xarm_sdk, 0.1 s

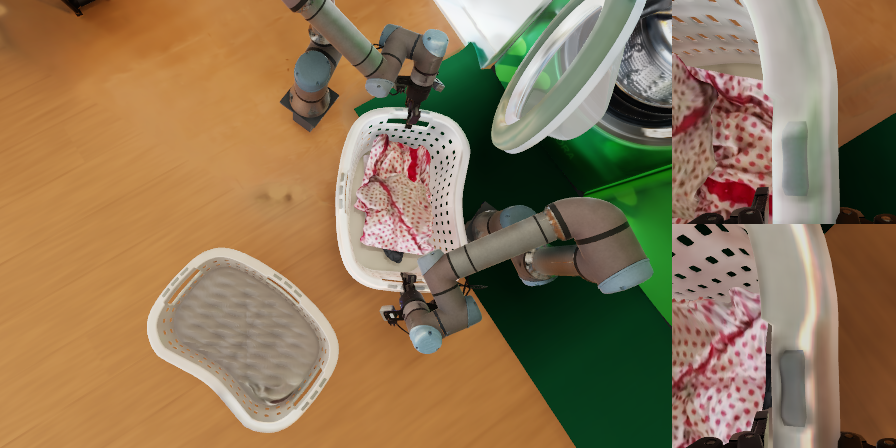R -376 -224 334, 43 27 -86, -73 -46 -51, 39. L 89 71 331, -38 -24 -90, 75 49 -44, 39. Camera -602 61 1700, 18 0 -98, 58 -81 10
right.set_servo_cartesian([-375.7, -223.8, 334.1, -149.4, -0.1, -57.5])
right.set_gripper_position(380)
left.set_servo_cartesian([89.2, 71.4, 330.9, -153.7, -0.4, 122.9])
left.set_gripper_position(374)

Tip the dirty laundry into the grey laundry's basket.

right.set_servo_cartesian([-455.3, -293.5, 382.0, -149.1, 0.3, -51.0])
right.set_gripper_position(0)
left.set_servo_cartesian([-29.7, 53.6, 380.0, -153.2, -0.7, 129.4])
left.set_gripper_position(2)
